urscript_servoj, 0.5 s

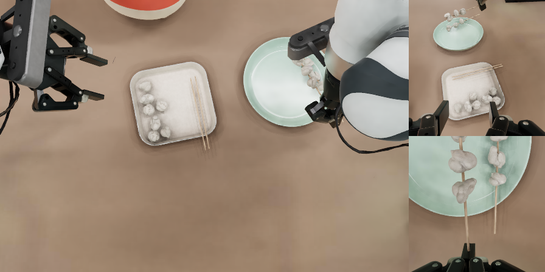R joints 57 -5 -7 -157 10 136 15, 180 -275 82, -26 -13 -96, 45 -89 0, 3. L joints -47 -14 -10 -160 -102 153 129, 219 132 176, -3 -71 -71, -100 5 0, 52. Camera 1 -1 858, 19 -5 -98, 0 -100 5
servoj([0.9888, -0.0923, -0.1244, -2.7473, 0.1779, 2.3797, 0.2690]) # right
rq_move(248) # right
servoj([-0.8268, -0.2479, -0.1664, -2.7982, -1.7761, 2.6775, 2.2567]) # left
rq_move(104) # left

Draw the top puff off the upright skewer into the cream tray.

servoj([1.0280, -0.0315, -0.0847, -2.6165, 0.1294, 2.5110, -0.1558]) # right
rq_move(255) # right
rq_move(105) # left
